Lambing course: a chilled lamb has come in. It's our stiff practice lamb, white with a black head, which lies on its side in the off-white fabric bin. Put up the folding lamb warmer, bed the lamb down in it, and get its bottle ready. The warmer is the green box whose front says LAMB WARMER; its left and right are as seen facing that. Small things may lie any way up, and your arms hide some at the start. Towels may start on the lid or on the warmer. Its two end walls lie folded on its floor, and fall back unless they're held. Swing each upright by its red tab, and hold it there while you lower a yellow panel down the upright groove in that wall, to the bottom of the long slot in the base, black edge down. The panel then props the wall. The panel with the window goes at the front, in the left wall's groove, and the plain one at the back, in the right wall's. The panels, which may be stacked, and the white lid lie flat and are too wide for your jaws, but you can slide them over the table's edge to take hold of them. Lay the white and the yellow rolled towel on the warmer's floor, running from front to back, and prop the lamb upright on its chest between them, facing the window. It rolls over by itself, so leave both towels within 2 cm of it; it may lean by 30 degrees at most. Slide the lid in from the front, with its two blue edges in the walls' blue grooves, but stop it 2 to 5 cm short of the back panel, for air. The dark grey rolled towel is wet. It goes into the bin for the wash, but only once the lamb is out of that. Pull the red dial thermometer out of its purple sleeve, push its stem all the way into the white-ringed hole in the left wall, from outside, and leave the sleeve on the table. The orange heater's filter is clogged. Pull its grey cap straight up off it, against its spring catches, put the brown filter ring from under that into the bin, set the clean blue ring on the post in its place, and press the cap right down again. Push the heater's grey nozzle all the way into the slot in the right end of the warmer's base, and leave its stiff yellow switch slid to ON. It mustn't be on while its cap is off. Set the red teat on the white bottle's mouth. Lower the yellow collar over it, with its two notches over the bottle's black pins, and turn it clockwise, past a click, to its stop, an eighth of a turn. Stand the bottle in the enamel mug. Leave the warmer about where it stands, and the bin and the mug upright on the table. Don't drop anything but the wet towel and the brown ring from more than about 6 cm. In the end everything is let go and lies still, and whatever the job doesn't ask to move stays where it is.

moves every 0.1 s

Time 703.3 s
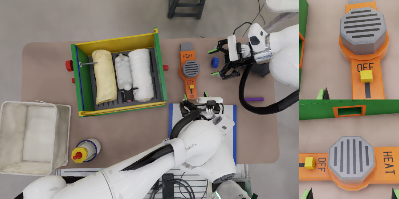C587 R556683294431572494491500600087e633603186 L544689265492563577600500510080e441608180

L502507501503501501500
L502506501
L501506501503501500500
L501503501
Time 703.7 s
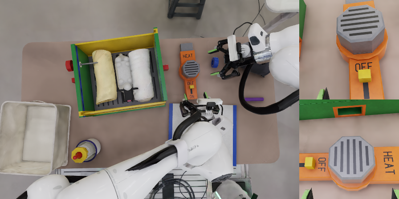C587 R556683294431572494491500600087e633603186 L545691265493561579600501509080e442609180

hold
hold
hold
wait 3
R491509499 L499512504
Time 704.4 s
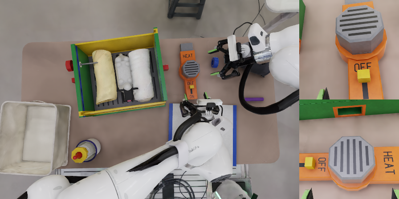C587 R556683293431572494491500600087e632604187 L545692265493560580600501508080e443610180

R481518499 L499525508499499500500
R475524500 L500530514
R477523501 L501525517
R483519501 L501515518
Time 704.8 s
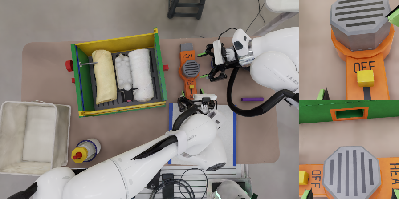C587 R547692293431572494491500600087e631606190 L544702271492561579600501509080e445615183

R483518500 L500514518
R483517500 L500514520
R483517500 L500514521
R491510501500500501460 L501508512501500500460
